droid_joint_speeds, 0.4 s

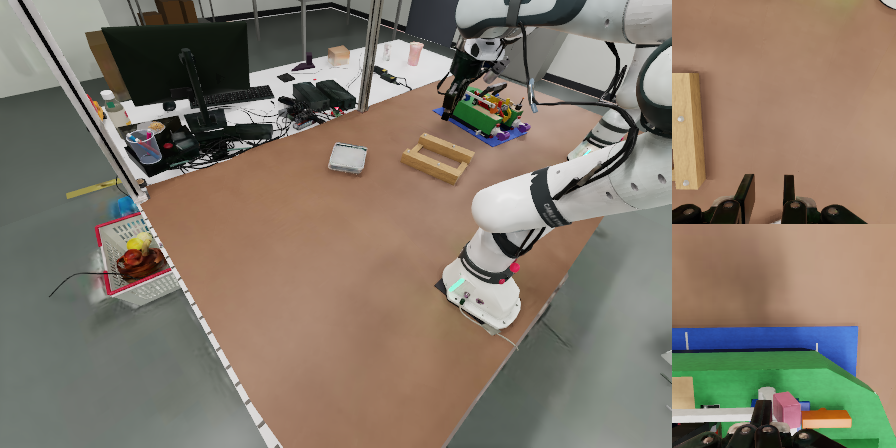R joints -9 25 27 -101 -15 122 -58, 627 -361 183, 0 0 -100, 99 -14 0, 0. L joints -25 -33 -4 -138 -2 106 140, 336 348 353, 0 0 -100, -23 97 0, 24. Camera -50 1170 752, 47 -48 -74, -66 -75 7

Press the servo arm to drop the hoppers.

[0.00, 0.01, 0.00, 0.01, 0.00, 0.00, 0.00, 1.00, 0.00, 0.00, 0.00, 0.00, 0.00, 0.00, 0.00, 0.73]
